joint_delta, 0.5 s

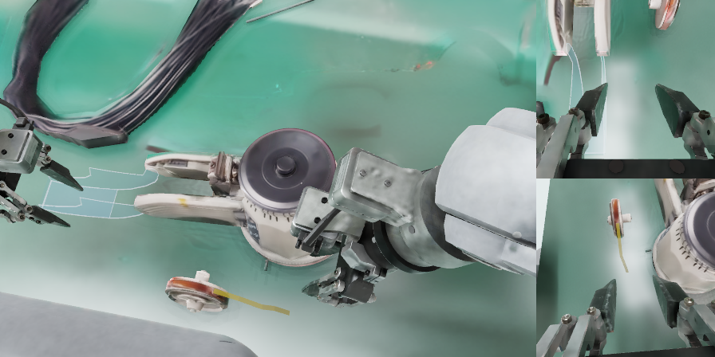R joints -75 -31 30 142 68 -17 -28, 227 -107 169, 1 52 -85, 100 -2 0, 41. L joints 108 0 -73 -130 -32 33 64, 271 216 146, 1 -42 -91, -100 -5 1, 50. Camera 33 -199 791, 42 23 -88, 21 -96 -15

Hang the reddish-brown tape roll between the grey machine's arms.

R755474190429451677354501 L390877603402104586116497
